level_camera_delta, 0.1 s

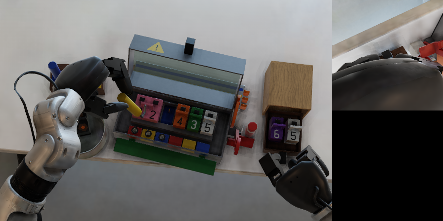R 228 987 210, -14 79 60, -88 -38 29, 25, tips -30 66 134, -28 95 126, -56 38 53. L -72 836 283, 74 65 -17, 22 1 98, 15, tips 28 72 126, 28 93 123, 58 42 50. Camera 1020, 0 95 30, 100 0 0

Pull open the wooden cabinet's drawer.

R500500500500500500517t500496501i499503501 L500500500500500500485t500500500i500500500m500500500
